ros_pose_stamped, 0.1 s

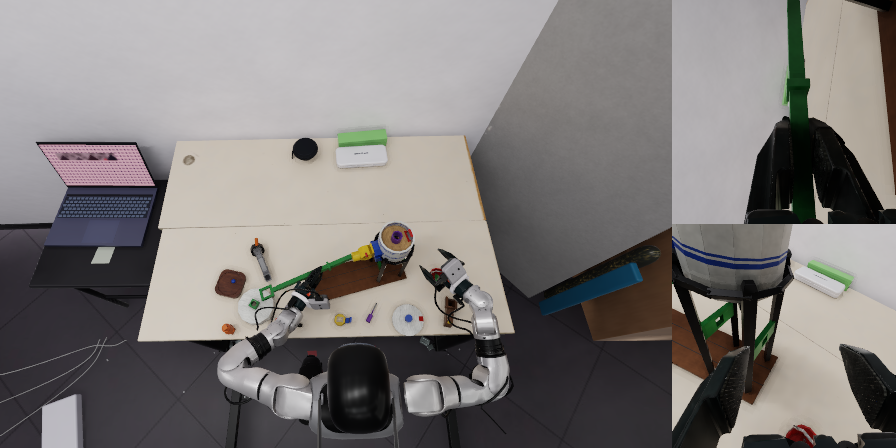R 345 -233 195, 80 53 -29, 59 -78 20, 69. L 343 95 125, 84 -54 -6, -17 -16 -97, 12. Camera 20 39 1116, 44 0 -90, -2 -100 -1
right_pose: {position: {x: 0.3452, y: -0.2326, z: 0.1947}, orientation: {x: -0.739, y: -0.313, z: -0.586, w: 0.113}}
right_gripper: {position: 0.0686}
left_pose: {position: {x: 0.3435, y: 0.0950, z: 0.1246}, orientation: {x: -0.419, y: 0.594, z: -0.635, w: 0.260}}
left_gripper: {position: 0.0120}

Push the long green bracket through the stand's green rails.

right_pose: {position: {x: 0.3458, y: -0.2334, z: 0.1966}, orientation: {x: -0.737, y: -0.313, z: -0.589, w: 0.111}}
right_gripper: {position: 0.0698}
left_pose: {position: {x: 0.3363, y: 0.0926, z: 0.1156}, orientation: {x: -0.346, y: 0.627, z: -0.632, w: 0.296}}
left_gripper: {position: 0.0000}
